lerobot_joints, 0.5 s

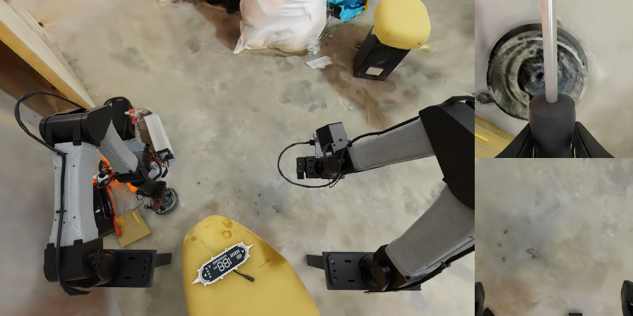R joints 14 113 36 1 1 12, 287 -244 333, 24 3 -97, 2 -100 -3, 96. L joints 8 166 59 13 2 15, 250 337 123, -5 -4 -100, -13 -99 5, 26. Camera 50 2 997, 39 1 -92, 1 -100 0
{"right_j1.pos": 13.5, "right_j2.pos": 113.2, "right_j3.pos": 35.9, "right_j4.pos": 1.3, "right_j5.pos": 1.5, "right_j6.pos": 12.4, "right_grip.pos": 97, "left_j1.pos": 7.7, "left_j2.pos": 165.7, "left_j3.pos": 59.3, "left_j4.pos": 13.4, "left_j5.pos": 2.1, "left_j6.pos": 15.4, "left_grip.pos": 27}

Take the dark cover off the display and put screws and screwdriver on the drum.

{"right_j1.pos": 13.2, "right_j2.pos": 112.3, "right_j3.pos": 34.9, "right_j4.pos": 0.4, "right_j5.pos": 3.1, "right_j6.pos": 12.7, "right_grip.pos": 99, "left_j1.pos": 9.6, "left_j2.pos": 174.1, "left_j3.pos": 64.9, "left_j4.pos": 15.6, "left_j5.pos": -0.8, "left_j6.pos": 17.7, "left_grip.pos": 16}
